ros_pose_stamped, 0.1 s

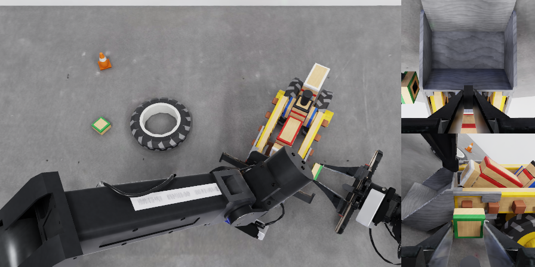R 292 -239 72, 60 76 -24, 74 -42 52, 31. L 300 -140 95, 63 -35 -69, 49 87 0, 9. Camera -3 2 716, 51 0 -86, 1 -100 1
right_pose: {position: {x: 0.2921, y: -0.2389, z: 0.0724}, orientation: {x: -0.583, y: -0.528, z: -0.608, w: 0.105}}
right_gripper: {position: 0.0306}
left_pose: {position: {x: 0.3002, y: -0.1402, z: 0.0953}, orientation: {x: 0.232, y: 0.890, z: -0.097, w: 0.381}}
left_gripper: {position: 0.0091}

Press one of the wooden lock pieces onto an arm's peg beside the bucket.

right_pose: {position: {x: 0.2933, y: -0.2327, z: 0.0754}, orientation: {x: -0.574, y: -0.529, z: -0.616, w: 0.111}}
right_gripper: {position: 0.0000}
left_pose: {position: {x: 0.3001, y: -0.1402, z: 0.0953}, orientation: {x: 0.232, y: 0.890, z: -0.097, w: 0.381}}
left_gripper: {position: 0.0000}
